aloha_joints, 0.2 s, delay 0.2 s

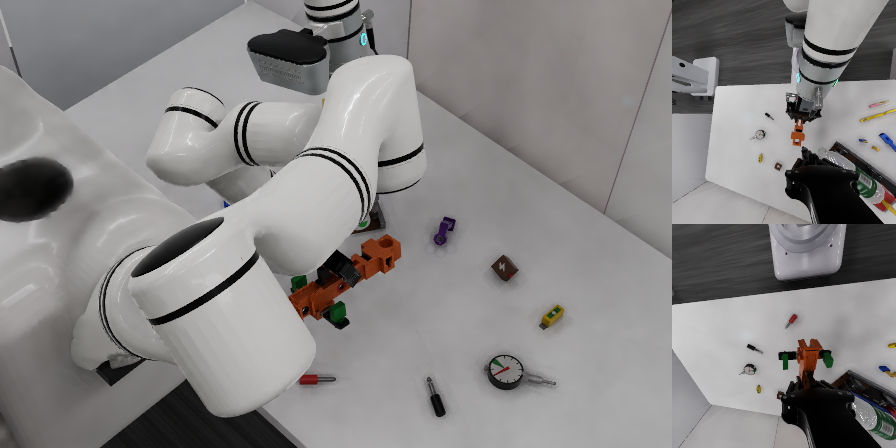R joints 90 112 -157 -87 -125 -92 114, 315 -45 117, 45 -21 -87, 8 98 -20, 19. L joints -84 -94 116 56 98 89 -57, 384 -11 229, 1 -26 -97, -7 96 -26, 7. Camera -194 -531 1012, 47 46 -75, 70 -71 0
[-1.466, -1.646, 2.033, 0.976, 1.712, 1.550, -1.001, 0.12, 1.571, 1.963, -2.741, -1.525, -2.189, -1.604, 1.995, 0.30]

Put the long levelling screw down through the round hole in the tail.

[-1.452, -1.683, 2.049, 0.962, 1.732, 1.517, -0.996, 0.00, 1.621, 1.946, -2.770, -1.623, -2.197, -1.634, 1.943, 0.00]
